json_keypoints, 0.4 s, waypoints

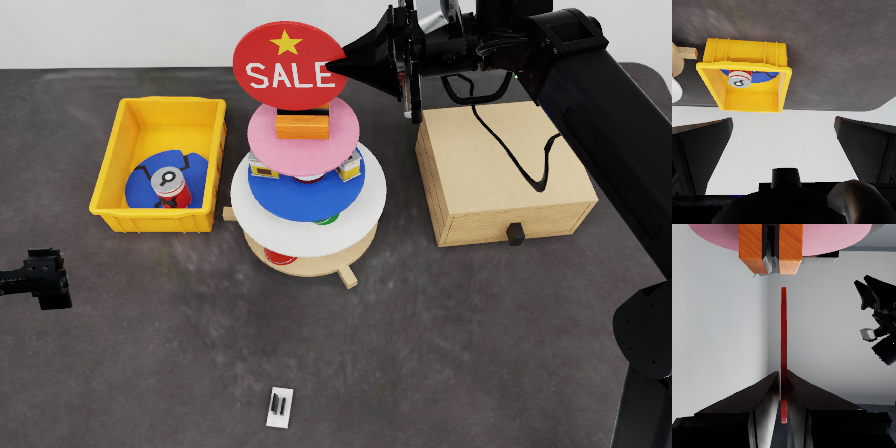R 437 -5 344, 3 98 -20, -100 2 -2, 4. L 257 340 233, 70 6 -71, -9 100 0, 84. Camera 6 -3 734, 51 0 -86, -1 -100 -1
{"right": {"points": [433.6, -122.1, 367.9, 449.0, -4.9, 344.3, 425.1, -4.3, 343.7]}, "left": {"points": [172.2, 332.7, 318.3, 252.1, 391.6, 233.3, 261.0, 288.4, 233.2]}}

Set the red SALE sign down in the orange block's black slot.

{"right": {"points": [445.5, -128.2, 363.7, 456.2, -10.3, 341.9, 436.2, -10.1, 342.0]}, "left": {"points": [172.1, 332.8, 318.2, 252.1, 391.7, 233.2, 260.9, 288.3, 233.2]}}
